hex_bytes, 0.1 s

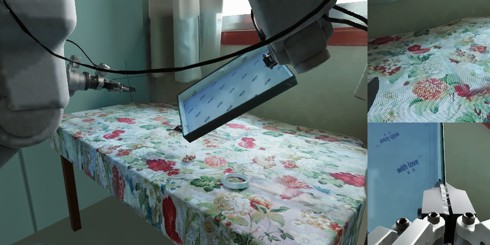R 272 32 739, 29 18 94, 82 -55 -15, 2. L -221 164 1035, 77 24 59, 61 3 -79, 100. Camera 327, 0 29 96, 100 0 0

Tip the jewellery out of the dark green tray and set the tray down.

7488298218127AF853FFF800800800800800800000
